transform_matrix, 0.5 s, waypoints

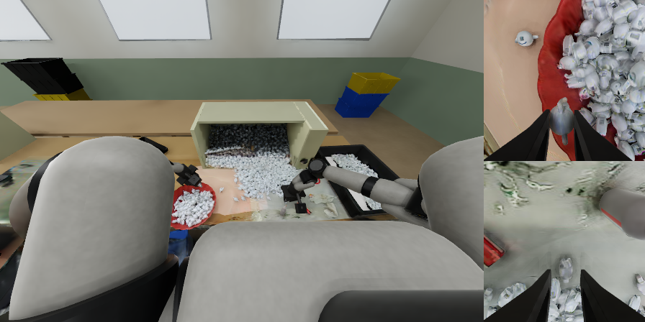R 399 -176 31, -1 8 -100, -9 99 8, 24. L 461 285 91, 1 -41 -91, -77 58 -27, 19. Base. Camera 60 59 678, 69 0 -72, 0 -100 0
right matrix: -0.996 -0.093 -0.012 0.399 -0.093 0.992 0.084 -0.176 0.004 0.085 -0.996 0.031; gripper: 0.024
left matrix: -0.643 -0.766 0.010 0.461 -0.701 0.583 -0.412 0.285 0.309 -0.272 -0.911 0.091; gripper: 0.019
base: 0.000 0.000 0.000

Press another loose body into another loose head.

right matrix: -0.995 -0.098 -0.018 0.396 -0.099 0.991 0.086 -0.173 0.009 0.087 -0.996 0.013; gripper: 0.026
left matrix: -0.645 -0.764 0.001 0.463 -0.695 0.585 -0.417 0.286 0.318 -0.270 -0.909 0.063; gripper: 0.000
